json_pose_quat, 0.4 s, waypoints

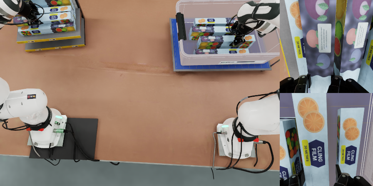R 521 -512 126, -2 20 -98, -100 -8 0, 60. L 562 620 191, 27 -21 -94, 96 16 24, 37. Camera -196 -1 1142, 33 1 -94, 5 -100 0
{"right": {"position": [0.521, -0.512, 0.126], "rotation": [0.069, -0.731, 0.675, 0.075], "gripper": 0.060}, "left": {"position": [0.562, 0.620, 0.191], "rotation": [0.175, 0.648, 0.741, 0.011], "gripper": 0.037}}

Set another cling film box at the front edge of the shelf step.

{"right": {"position": [0.526, -0.510, 0.119], "rotation": [0.067, -0.732, 0.673, 0.077], "gripper": 0.002}, "left": {"position": [0.563, 0.620, 0.189], "rotation": [0.175, 0.647, 0.742, 0.011], "gripper": 0.049}}
